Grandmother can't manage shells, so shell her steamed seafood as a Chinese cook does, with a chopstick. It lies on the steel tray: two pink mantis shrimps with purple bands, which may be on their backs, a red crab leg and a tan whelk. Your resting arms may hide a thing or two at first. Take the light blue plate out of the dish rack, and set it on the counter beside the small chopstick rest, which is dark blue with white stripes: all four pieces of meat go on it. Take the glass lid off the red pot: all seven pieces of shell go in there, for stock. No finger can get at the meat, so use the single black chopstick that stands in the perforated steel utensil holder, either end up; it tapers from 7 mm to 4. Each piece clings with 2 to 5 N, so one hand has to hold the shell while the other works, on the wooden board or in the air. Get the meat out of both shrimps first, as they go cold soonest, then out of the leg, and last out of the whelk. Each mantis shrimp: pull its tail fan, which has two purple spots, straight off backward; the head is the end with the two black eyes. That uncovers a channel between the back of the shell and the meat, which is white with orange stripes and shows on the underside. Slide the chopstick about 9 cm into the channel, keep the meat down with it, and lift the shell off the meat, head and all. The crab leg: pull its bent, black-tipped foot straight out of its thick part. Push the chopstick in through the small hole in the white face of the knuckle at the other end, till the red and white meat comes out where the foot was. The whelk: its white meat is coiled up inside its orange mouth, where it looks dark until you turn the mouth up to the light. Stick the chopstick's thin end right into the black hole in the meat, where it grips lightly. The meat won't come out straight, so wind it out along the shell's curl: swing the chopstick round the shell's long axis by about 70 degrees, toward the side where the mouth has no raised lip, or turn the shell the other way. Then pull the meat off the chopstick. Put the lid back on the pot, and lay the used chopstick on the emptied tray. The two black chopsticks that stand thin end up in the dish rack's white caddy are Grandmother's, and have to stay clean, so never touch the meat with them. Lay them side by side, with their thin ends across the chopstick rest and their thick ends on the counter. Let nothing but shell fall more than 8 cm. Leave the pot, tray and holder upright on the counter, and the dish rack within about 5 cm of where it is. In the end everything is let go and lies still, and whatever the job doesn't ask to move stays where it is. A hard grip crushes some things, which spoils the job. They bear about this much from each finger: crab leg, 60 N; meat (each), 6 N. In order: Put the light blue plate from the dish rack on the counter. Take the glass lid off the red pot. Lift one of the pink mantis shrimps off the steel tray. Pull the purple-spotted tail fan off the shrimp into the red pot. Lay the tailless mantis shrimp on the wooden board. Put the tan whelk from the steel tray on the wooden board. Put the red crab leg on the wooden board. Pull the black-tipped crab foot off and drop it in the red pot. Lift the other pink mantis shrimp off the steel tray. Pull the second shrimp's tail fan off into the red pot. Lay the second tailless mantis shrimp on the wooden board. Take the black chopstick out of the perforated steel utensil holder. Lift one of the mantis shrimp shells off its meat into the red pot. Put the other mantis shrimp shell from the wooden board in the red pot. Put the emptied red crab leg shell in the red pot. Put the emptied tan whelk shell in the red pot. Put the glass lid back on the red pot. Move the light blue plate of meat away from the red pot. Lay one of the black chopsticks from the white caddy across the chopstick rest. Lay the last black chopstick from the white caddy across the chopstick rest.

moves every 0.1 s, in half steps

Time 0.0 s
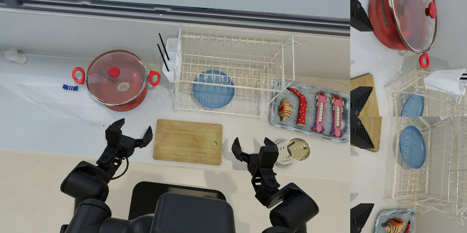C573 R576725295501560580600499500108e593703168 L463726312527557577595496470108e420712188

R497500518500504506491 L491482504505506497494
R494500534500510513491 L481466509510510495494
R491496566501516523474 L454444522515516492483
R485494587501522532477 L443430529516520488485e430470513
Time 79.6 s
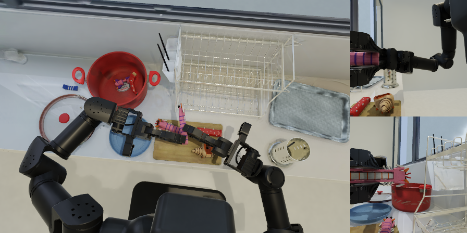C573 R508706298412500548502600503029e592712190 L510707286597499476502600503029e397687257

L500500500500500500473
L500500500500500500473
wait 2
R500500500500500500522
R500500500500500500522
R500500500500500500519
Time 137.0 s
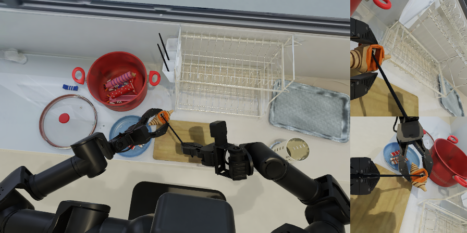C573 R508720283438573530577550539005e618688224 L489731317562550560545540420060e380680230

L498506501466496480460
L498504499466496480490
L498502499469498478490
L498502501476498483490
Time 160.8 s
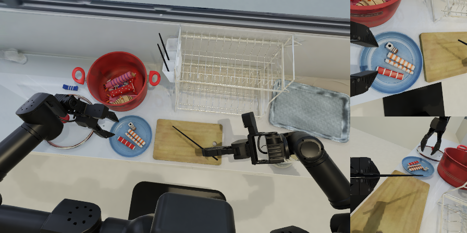C573 R531719277421561501558574534005e629673216 L434734305541591496481504402056e373650237

R635472523505506489496e534436462 L379514494496446486522
R634472527505508489496 L375508501497444489515
R634472525505508489496 L376504505499444489506
R634472520507504490496 L374496511501446490500
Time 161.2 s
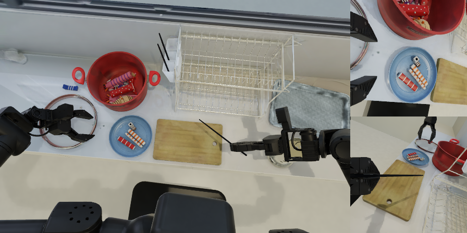C573 R557712281425565506563569535005e635660209 L410734307549586514521504402074e371639226

R635470517508502488496 L373492515501446490500
R634468512506500487496e513424477 L373490519501444490500e503468484
R633468510506496487496e511410476 L373488519502444492500e503472488
R636468504507490483496 L383492514500452494500
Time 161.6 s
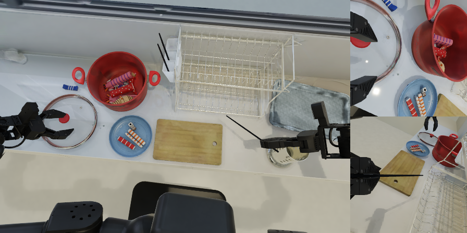C573 R584706283430571507567563540005e637646204 L386732311546582534557502418074e372634222

R634468500506488485496 L399492512500458494500
R631468493508484486496e493396481 L426494510502468494500
R636474486507480483496e489410486 L446494507501476496500
R639482489508482481496 L472496502501488498500
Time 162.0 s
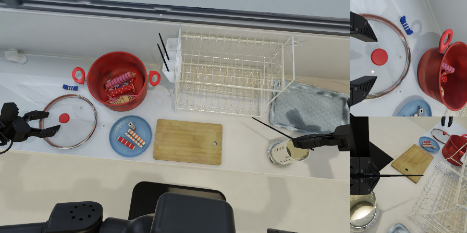C573 R610698282436577503566553554005e636629201 L373731313542580544572500431074e372634221

R638490497510484480496 L489498501
R633512514516492482496
R628530533520498483496
R606558550523508486496
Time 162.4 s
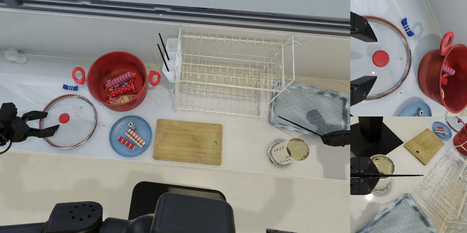C573 R636701286447584510569536563005e636630202 L372731313541580544573500432074e372634221

R587574565529516488496
R568588572530522490496
R560594578529526492496
R552596578529526494496
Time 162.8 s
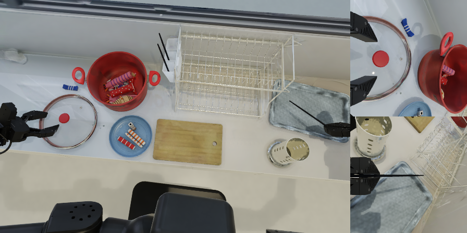C573 R651719302457583535580517557005e637645204 L372731313541580544573500432074e372634221

R549594581531526494496
R545582574529522494496
R539574568524520495496
R529554550518516495496
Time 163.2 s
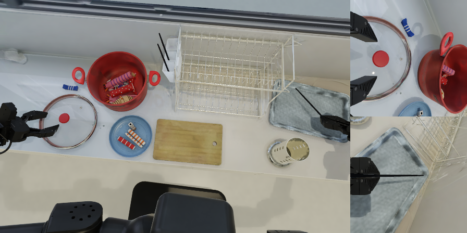C573 R660735315468577556589504546005e634662207 L372731313541580544573500432074e372634221

R520540537515512498496
R513518520509506498496
R504508507
R503498503
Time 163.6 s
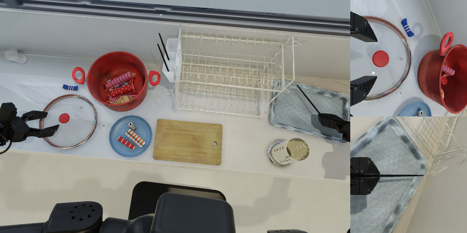C573 R661739319470574560590501543005e633668208 L372731313541580544573500432074e372634221

R503498503
R503498503
R503498503
hold
hold
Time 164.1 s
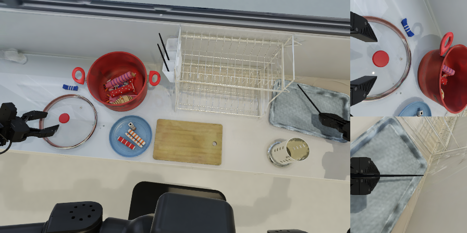C573 R662738319471574561590500543005e633668209 L372731313541580544573500432074e372634221

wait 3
R499514498 L507510506
R499528498 L513522514
R497542495 L524540524
R497544495 L528548527
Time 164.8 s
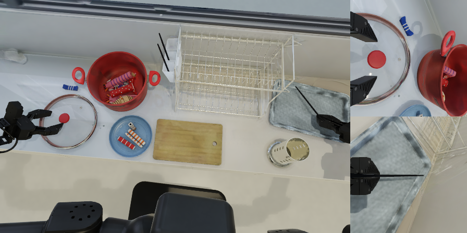C573 R662744319471574561590500543005e632671209 L375736317541580545573500432074e371637223

R497540495 L525544522
R497536495 L518534518
R497520497499500502520 L505518510499500502460
R498506499499500502520 L501508502499500502460
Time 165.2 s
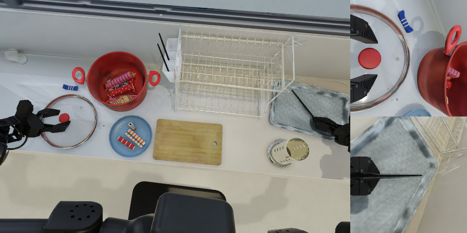C573 R661750318471574561591500542012e630674211 L378741320541580544573500432058e371641226

R500498500500500500517 L498502499500500500460
R498500499500500500507 L501502498500500500477
R503490490 L501502498500500500479
R508478481 L501502498500500500479
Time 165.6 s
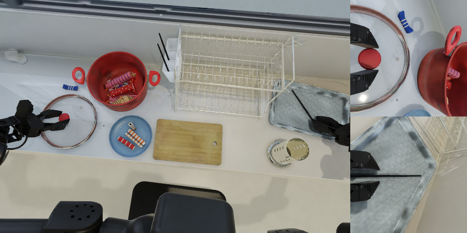C573 R662748317471574561590501543024e631672209 L378741320541580544574500432048e371641226

R517464470 L501490498500500500479
R518458459 L501478498
R521456456 L499460502
R517456457 L502442509
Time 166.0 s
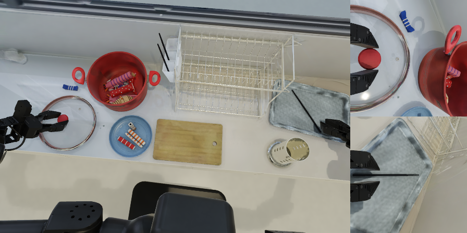C573 R665739311471573562591501542024e634663203 L377738318540581543574499432048e371639225

R515458456 L502442513
R515462456 L503452511
R508484467494498498500 L504470509
R502488471 L504482509
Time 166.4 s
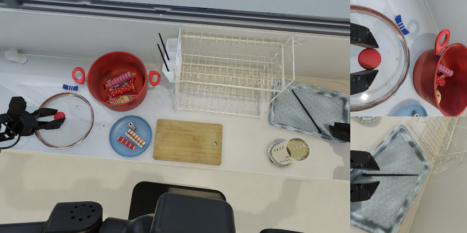C573 R668732305471574561591500543024e637654198 L378732319540581543574500432048e371635223

R505480474 L502488507
R504484487 L502488507
R501492496 L500488506
R496502499 L502490509
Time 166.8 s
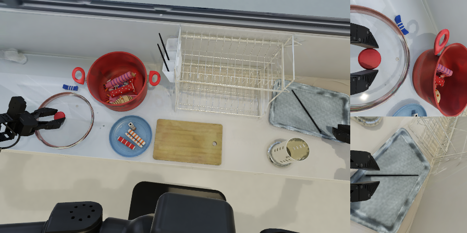C573 R669729302471574561591500542024e636656195 L378731319540580544574500432048e371635223

R496502499 L502492507
R496502499 L501494504
hold
hold
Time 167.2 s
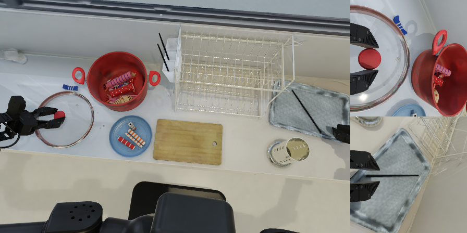C573 R668729302471574561591501542024e636656195 L378731319541580544574500432048e371635223

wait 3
L504480495499508498490
L507462490499514496490
L510432486502524494490
L514414479500532494490
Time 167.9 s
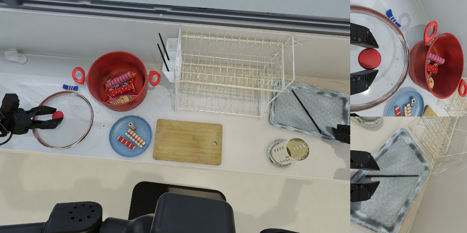C573 R668729302471574561591501542024e636656195 L381721316550579537563496422048e372633222

L521398485500534492490
L529392492500534492490
L547398510502530492490
L562408524502524494490
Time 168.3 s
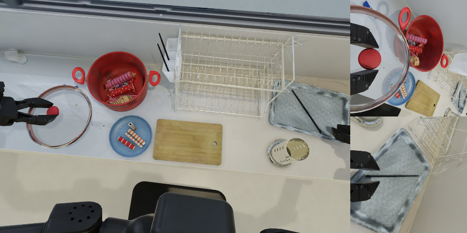C573 R668729302471574561591501542024e636656195 L388700315561576523544493410048e372632223

L579434544501514496490
L589452557
L595480567501494502490
L593496573501488504490
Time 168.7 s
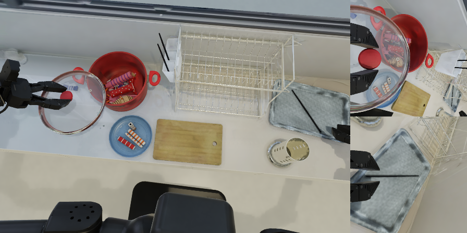C573 R668729302471574561591501542024e636656195 L404692327560576524544493411048e372636229

L591510575501484504490
L592514577503482505490
L590516576502482507490
L592512577503482505490
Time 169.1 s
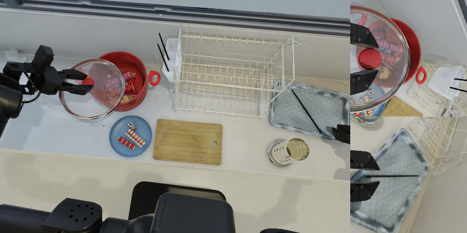C573 R668729302471574561591501542024e636656195 L421697343552579533557496418048e375649241

L593506579503482503490
L592506579503482505490e563588600
L576518566503486505490e560570580
L565530550502490501490
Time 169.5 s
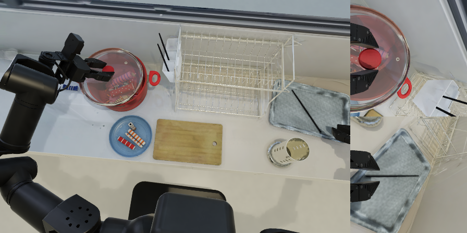C573 R668729302471574561591501542024e636656195 L437701357545580540567499425048e385665257

L529540527502492501490
L510548507
L501538498
L502526499
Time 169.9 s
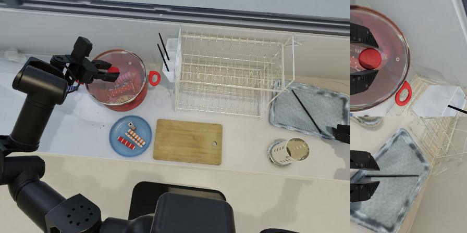C573 R668729302471574561591501542024e636656195 L439708359544580541569500427048e387669258

L504512501500502500528
L504506501499502502528
L502506499499500502524
L502514494498500501510
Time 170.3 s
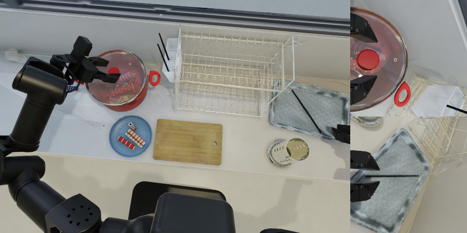C573 R668729302471574561591501542024e636656195 L439707360544579542568501427073e387670258

L502514494
L501512496
L501512496
L503508497
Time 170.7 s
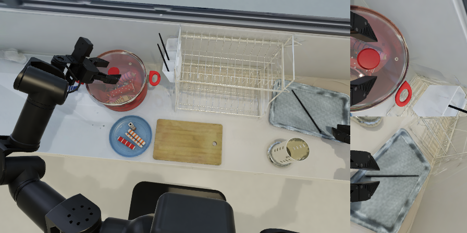C573 R668729302471574561591501542024e636656195 L439709360544580541568500427074e387670258

L501504498
hold
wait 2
L493486494
L487470488
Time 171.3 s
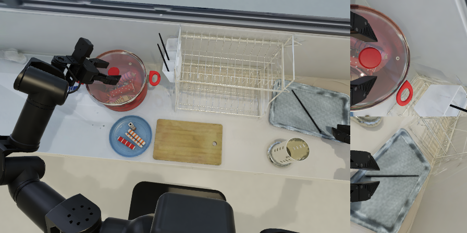C573 R668729302471574561591501542024e636656195 L438708359544580541568500427074e386669257

L483446466498500493500
L486430448496500486500
L512458422488500471483
L544490400479502456483
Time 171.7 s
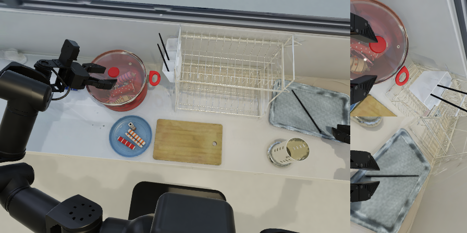C573 R668729302471574561591501542024e636656195 L441698345557574534566484426067e382667250

L551520390474502453472
L548522393474500453480e483542422
L536540392476494455469e494560407
L514556394476490462477
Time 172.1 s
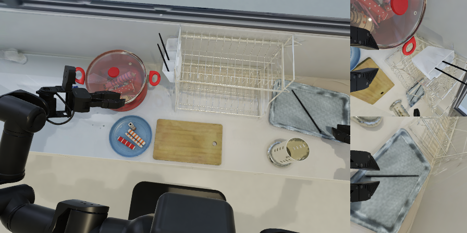C573 R668729302471574561591501542024e636656195 L450704323579557523556451433036e380677234

L474576411480482477484
L441582433487476494494
L416584459493472508500
L405582474497472518500
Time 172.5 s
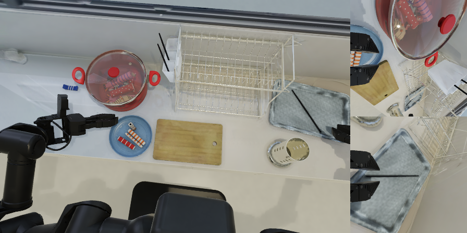C573 R668729302471574561591501542024e636656195 L438722311575558532565445448025e383688214

L410570486498476520500e502494436
L422562488499478518500e503492447
L440546491499484512500
L459532492500488508500
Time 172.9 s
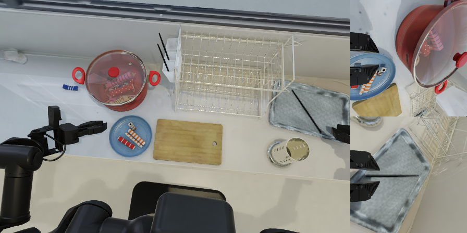C573 R668729302471574561591501542024e636656195 L424733309563566540577452458025e384687204

L477514500501494504500
L492502500
L498496501
L498496501
hold
L499498502
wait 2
L508512509
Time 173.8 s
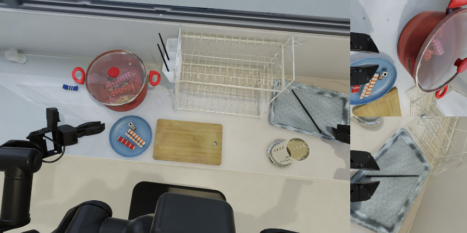C573 R668729302471574561591501542024e636656195 L422735309562567542578453459025e384688203

L518524516
L532544518
L542556519
L538554507
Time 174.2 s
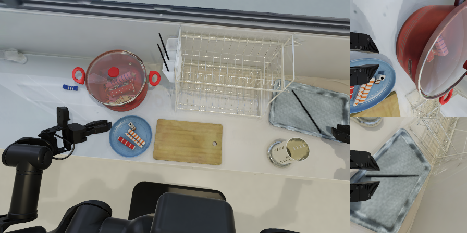C573 R668729302471574561591501542024e636656195 L428743313561567542579454459025e386691206

L528544498
L513524498500500500475
L507510498500500500475
L500502500500500500483
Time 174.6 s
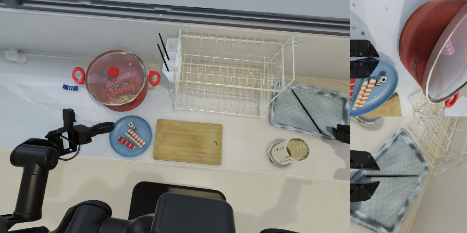C573 R668729302471574561591501542024e636656195 L431747312562567542578454459006e387693205

L500500500500500500495
L502500501500500500495
L502500501500500500495
L502488501
L502474501
L501462502
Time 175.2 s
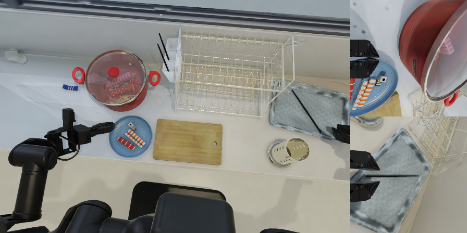C573 R668729302471574561591501542024e636656195 L431745312561567541579453459006e387692205

L499458504
L499472504
L499486504
L502494501
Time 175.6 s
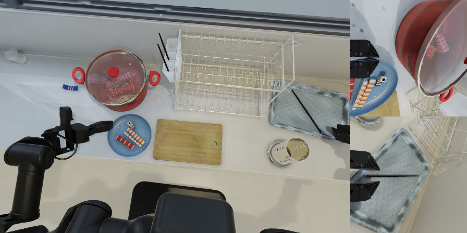C573 R668729302471574561591501542024e636656195 L431741312561567542579454459006e386692206

L502494501
hold
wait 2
L483496493500496500496
L467494486500492500495
